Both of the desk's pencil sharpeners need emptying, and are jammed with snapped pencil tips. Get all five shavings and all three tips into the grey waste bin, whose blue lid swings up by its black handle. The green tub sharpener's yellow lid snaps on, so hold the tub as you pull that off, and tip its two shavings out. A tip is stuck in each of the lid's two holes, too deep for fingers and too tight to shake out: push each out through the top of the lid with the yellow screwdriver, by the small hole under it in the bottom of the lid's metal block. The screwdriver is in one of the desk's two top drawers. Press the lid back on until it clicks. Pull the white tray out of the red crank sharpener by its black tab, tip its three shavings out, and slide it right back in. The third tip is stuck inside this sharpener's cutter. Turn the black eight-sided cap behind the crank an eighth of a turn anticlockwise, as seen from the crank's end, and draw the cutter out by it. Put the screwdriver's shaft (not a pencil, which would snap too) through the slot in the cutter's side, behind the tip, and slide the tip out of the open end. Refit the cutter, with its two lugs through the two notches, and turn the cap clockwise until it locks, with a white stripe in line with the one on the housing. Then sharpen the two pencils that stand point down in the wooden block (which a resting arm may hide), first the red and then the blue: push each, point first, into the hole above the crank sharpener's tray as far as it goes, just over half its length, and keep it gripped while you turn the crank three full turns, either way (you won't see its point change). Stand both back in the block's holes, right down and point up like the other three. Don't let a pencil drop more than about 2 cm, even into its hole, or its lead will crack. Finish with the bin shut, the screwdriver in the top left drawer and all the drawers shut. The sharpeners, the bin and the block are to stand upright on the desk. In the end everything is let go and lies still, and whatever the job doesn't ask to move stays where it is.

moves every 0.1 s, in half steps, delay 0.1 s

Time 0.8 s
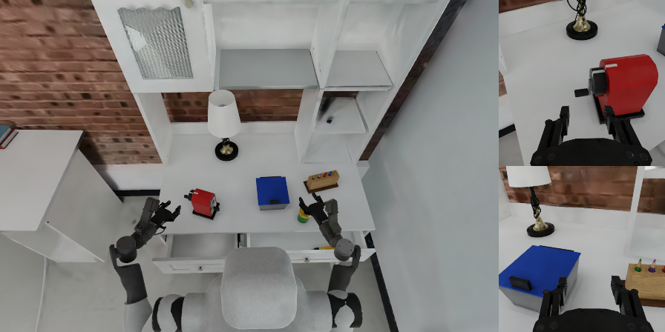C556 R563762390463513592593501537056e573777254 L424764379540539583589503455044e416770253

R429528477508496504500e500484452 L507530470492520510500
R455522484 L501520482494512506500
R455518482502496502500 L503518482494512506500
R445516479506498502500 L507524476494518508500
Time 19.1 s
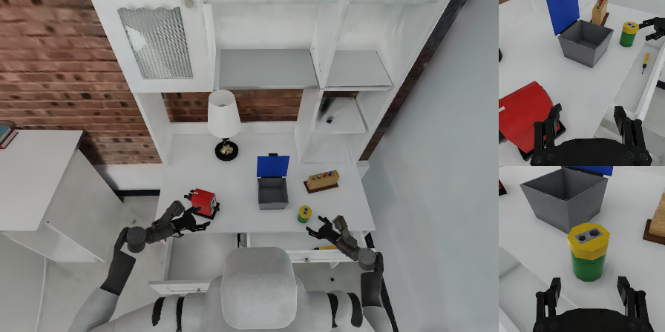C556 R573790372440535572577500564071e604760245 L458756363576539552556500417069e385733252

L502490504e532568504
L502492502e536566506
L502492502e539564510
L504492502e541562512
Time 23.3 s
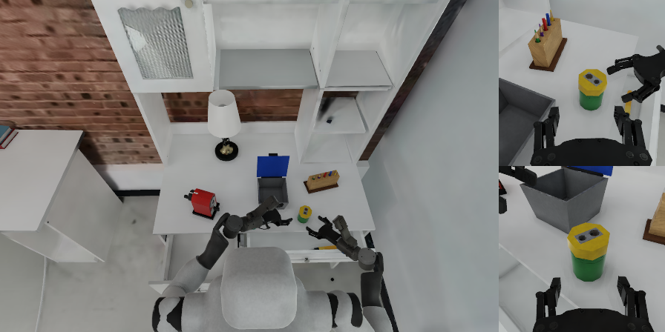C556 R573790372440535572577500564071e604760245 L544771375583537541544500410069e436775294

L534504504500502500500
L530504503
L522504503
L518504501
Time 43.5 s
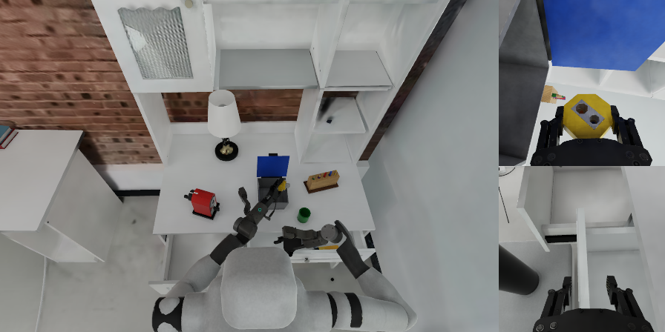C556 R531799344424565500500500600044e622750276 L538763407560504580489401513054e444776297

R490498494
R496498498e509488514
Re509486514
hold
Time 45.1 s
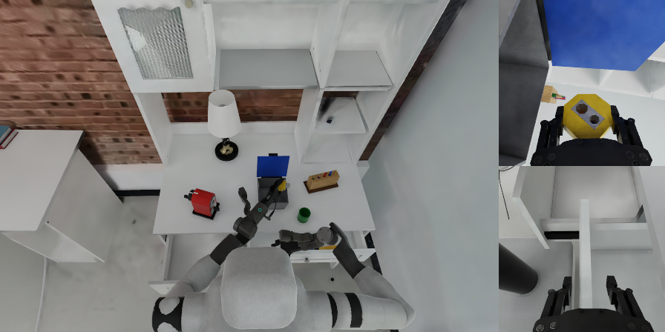C556 R529807344424565498497499600044e621750279 L538763407560504580489401513054e444776297

R502510502498500498467
R500502502500500500479
R502502504500500500495
R502502504
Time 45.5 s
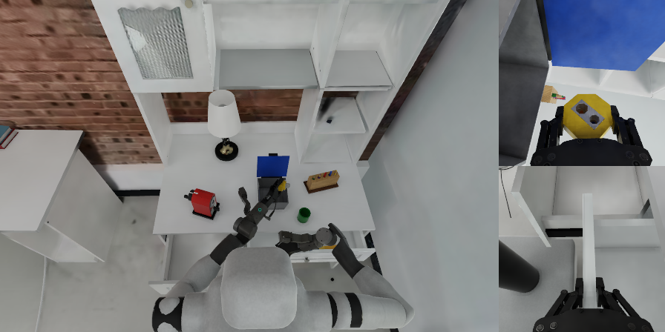C556 R529809343424565497496500600015e621751279 L538763407560504580489401513054e444776297

R502502504
R502502504
R504502492500502498507
R503502478
R503502448
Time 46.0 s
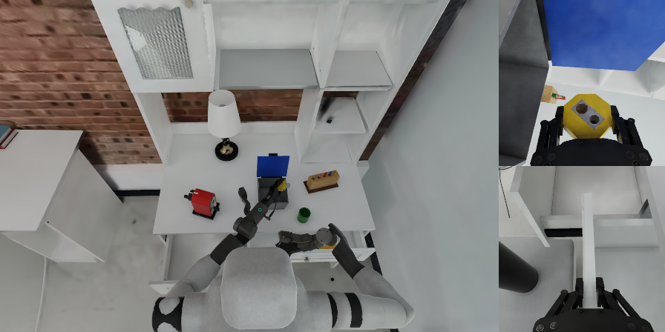C556 R529809343424565498497500600015e622750278 L538763407560504580489401513054e444776297

R504502426
R503502444
R504502450
R502500452
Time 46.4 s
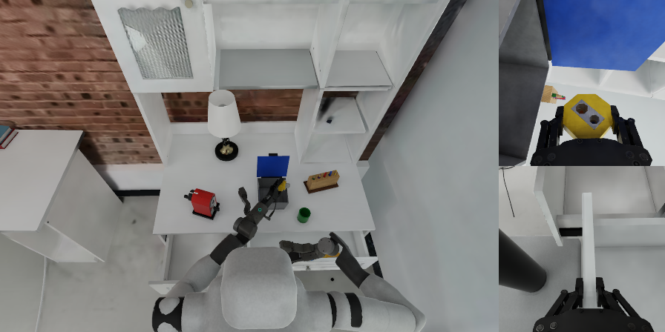C556 R529809333425566499498499600015e625744273 L538763407560504580489401513054e444776297

R503502442
R500502462
R500502468
R501502470
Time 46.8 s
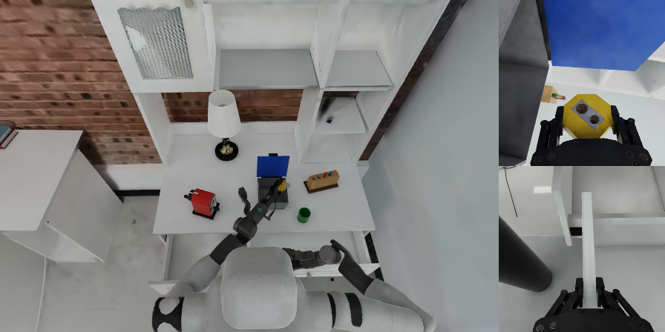C556 R530809326425566499498499600015e628739269 L538763407560504580489401513054e444776297

R500502466
R501502472
R501502474
R501502476
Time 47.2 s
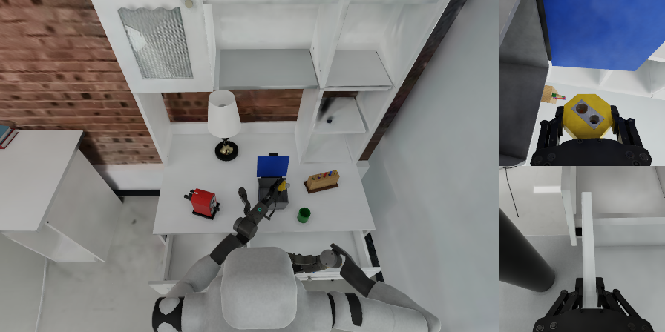C556 R530809322425566499498499600015e630735268 L538763407560504580489401513054e444776297

R501502476
R501502476
R499502482
R499502488
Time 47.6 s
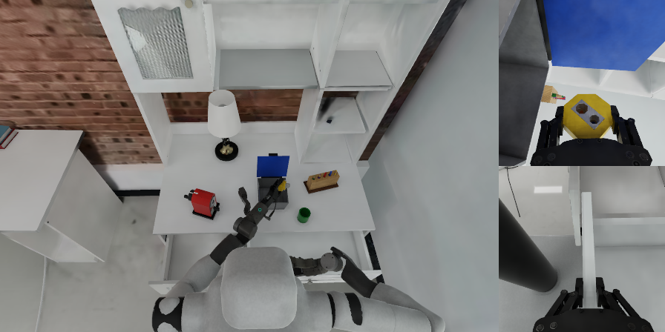C556 R530809319425566499498499600015e631733268 L538763407560504580489401513054e444776297

R500502492
R500502492
R500502492
R500502492
R500502492
R500502492
R500502492
R500502494498498500529
R500502494498498500529
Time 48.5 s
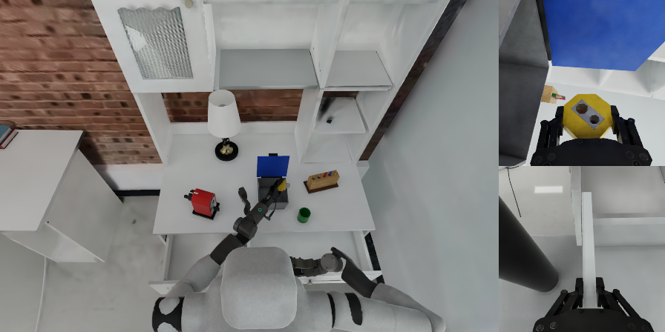C556 R530809318425566498497500600019e631733267 L538763407560504580489401513054e444776297

R500500498500500500520
hold
hold
hold
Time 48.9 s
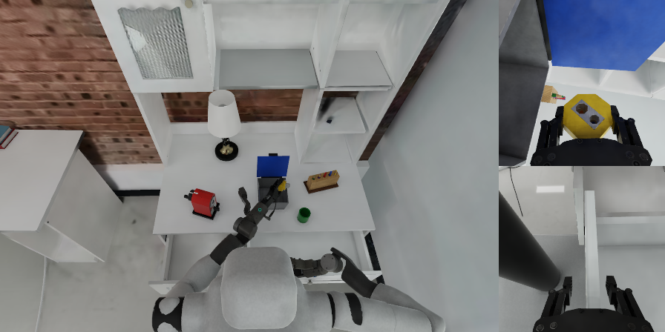C556 R530809318425566498497500600043e631732268 L538763407560504580489401513054e444776297

hold
R500470502
R500444506
R503450514
R507470520
R518486543
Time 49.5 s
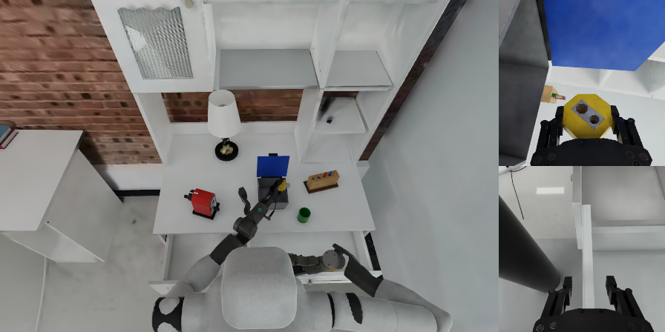C556 R530801319425566497497500600043e633727270 L538763407560504580489401513054e444776297

R525492565
R521498557
R525500553
R533504556498498498500
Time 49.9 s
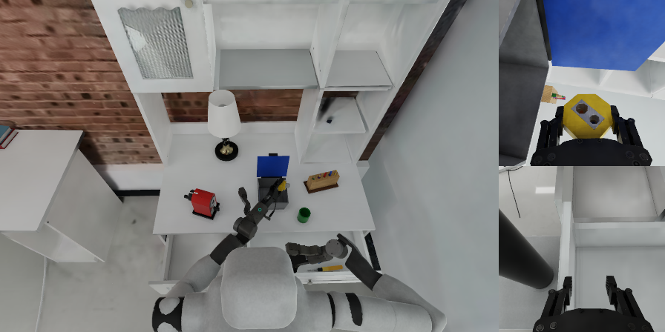C556 R534800329425566497497500600043e631732271 L538763407560504580489401513054e444776297

R526504549
R531512529498496498500
R543522512496490494500
R559532513494488492500
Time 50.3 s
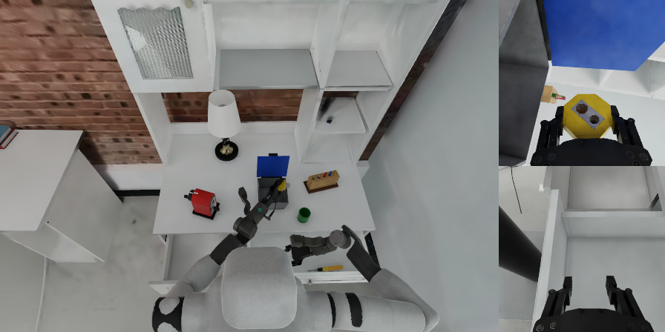C556 R541801335426567493493502600043e630736274 L538763407560504580489401513054e444776297

R563532513494486492500
R567534513494488492500
R543520510496494494500e503490524
R544522506496494494500e505482524
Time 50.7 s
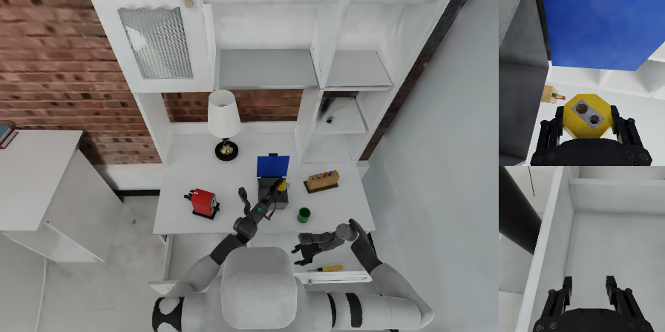C556 R553807337431570484484507598043e628738278 L538763407560504580489401513054e444776297

R558526501496488492500
R572532502496488490500
R544520506498494496500
R544518504496494496500e503486520
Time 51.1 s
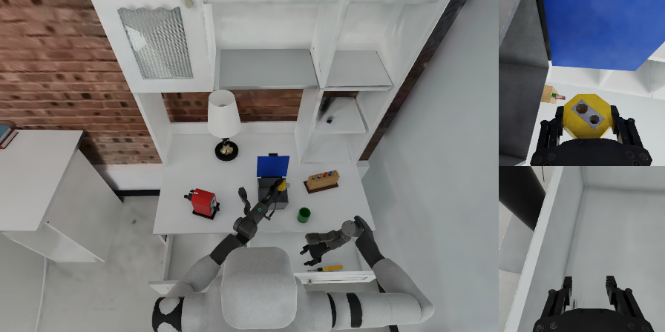C556 R564812337436573477477510597043e629737282 L538763407560504580489401513054e444776297

R558522499496490492500e503482524
R576526498495488488500
R548518500498494494500
R550516500498494494500
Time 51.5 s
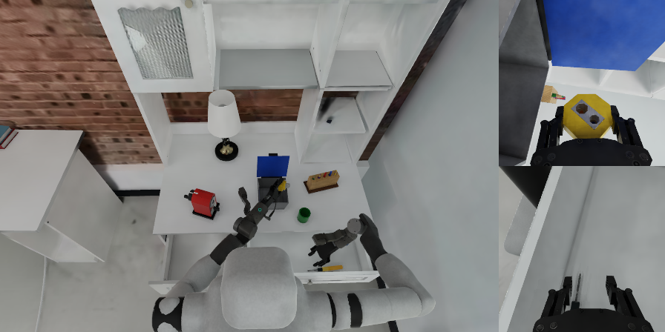C556 R574816337440575471471514595043e629734286 L538763407560504580489401513054e444776297

R560518495498490492500
R568518497497490488500
R552514497498494492500
R540510498498494494500
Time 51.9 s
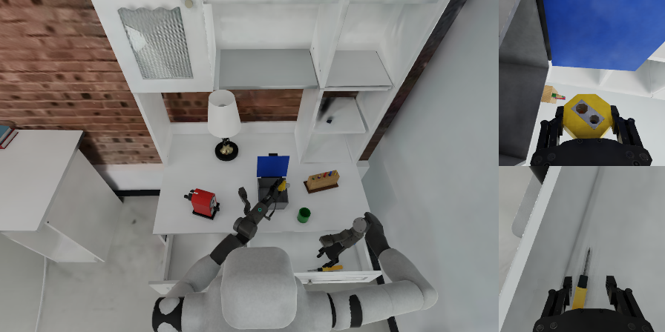C556 R585820336446577467466516593043e630729291 L538763407560504580489401513054e444776297

R536508496498494494500
R532504498498496494500
R528504499498498494500
R522504499498496496500
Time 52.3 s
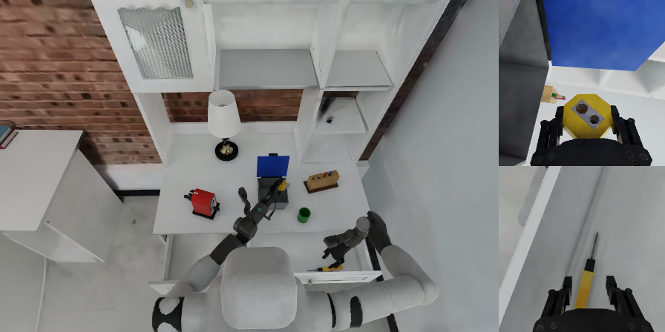C556 R591821336450579464464519591043e630727294 L538763407560504580489401513054e444776297

R518502497
R516502499500498496500
R516502499
R516502499500498498500
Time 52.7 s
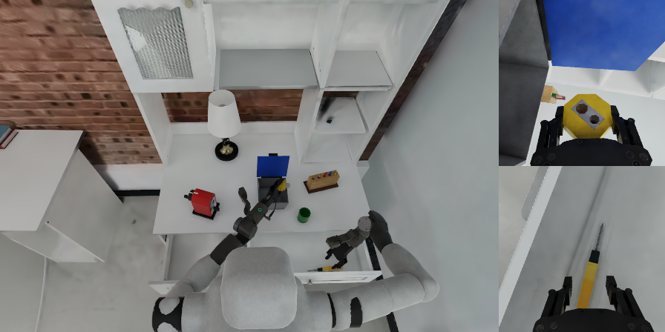C556 R595822335453580463462520590043e630725295 L538763407560504580489401513054e444776297

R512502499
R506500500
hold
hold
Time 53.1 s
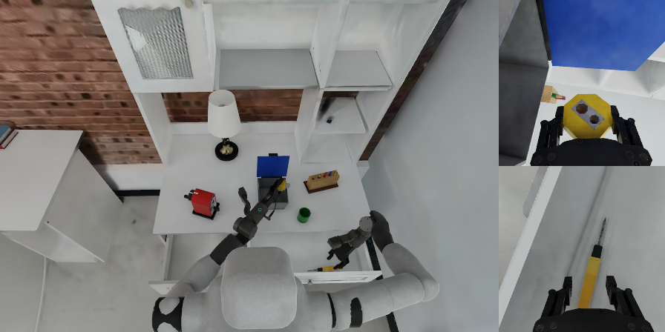C556 R597822335453580462462520590043e630725295 L538763407560504580489401513054e444776297

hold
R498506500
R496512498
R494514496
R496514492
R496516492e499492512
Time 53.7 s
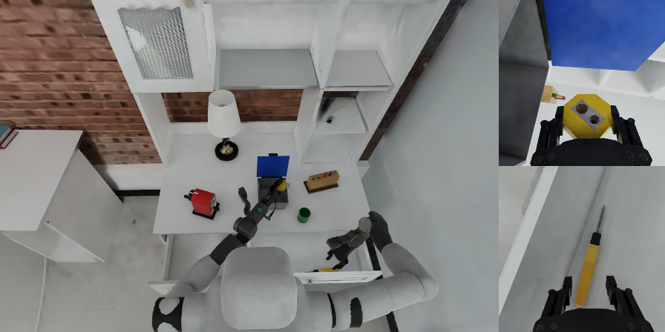C556 R596824335453580462462520590043e630725296 L538763407560504580489401513054e444776297

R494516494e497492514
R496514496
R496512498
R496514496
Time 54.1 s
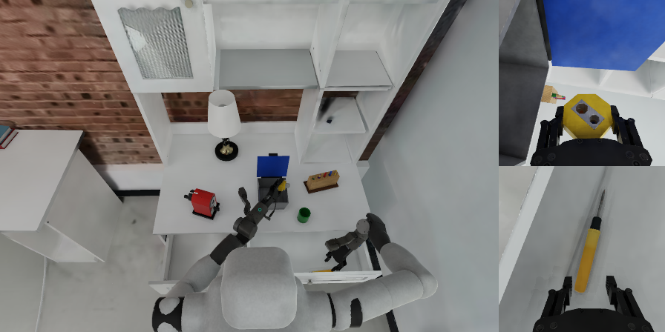C556 R595827334453580462462520590043e629725297 L538763407560504580489401513054e444776297

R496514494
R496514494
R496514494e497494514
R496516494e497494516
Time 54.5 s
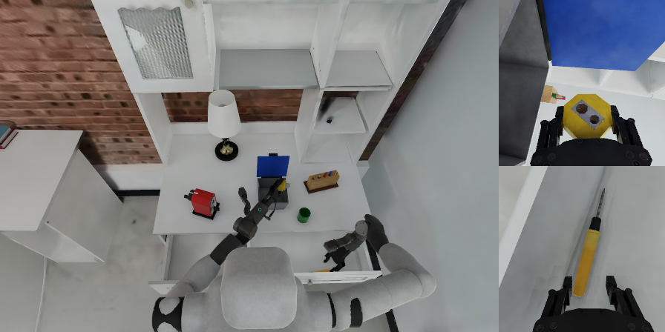C556 R594829333453580462462520590043e629726298 L538763407560504580489401513054e444776297

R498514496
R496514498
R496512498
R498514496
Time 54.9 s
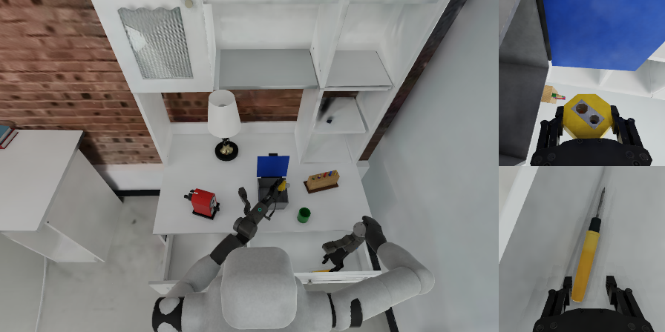C556 R593832333453580462462520590043e628725300 L538763407560504580489401513054e444776297

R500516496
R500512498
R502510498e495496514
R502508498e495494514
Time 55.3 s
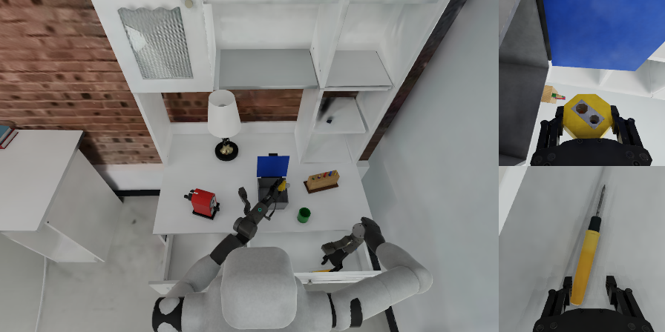C556 R592834332453580462462520590043e628726301 L538763407560504580489401513054e444776297

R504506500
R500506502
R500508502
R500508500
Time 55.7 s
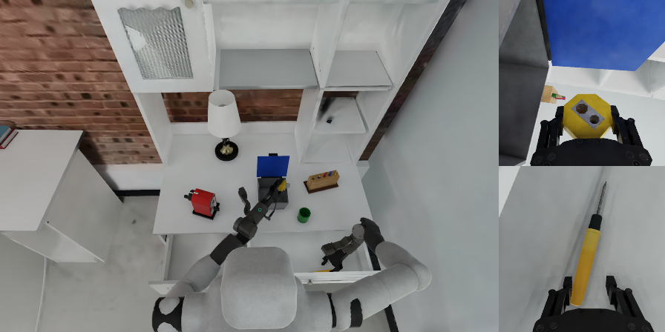C556 R592835332453580462462520590043e627726303 L538763407560504580489401513054e444776297

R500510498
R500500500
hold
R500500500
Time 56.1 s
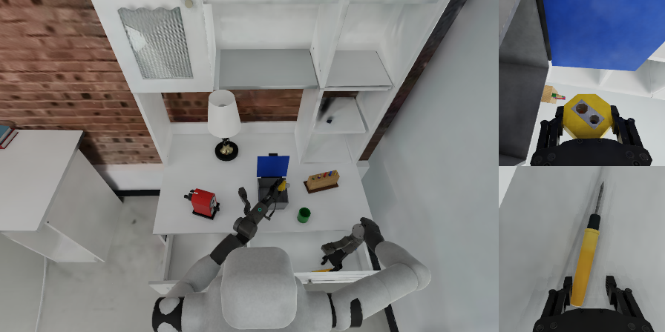C556 R592835333453580462462520590043e627726303 L538763407560504580489401513054e444776297

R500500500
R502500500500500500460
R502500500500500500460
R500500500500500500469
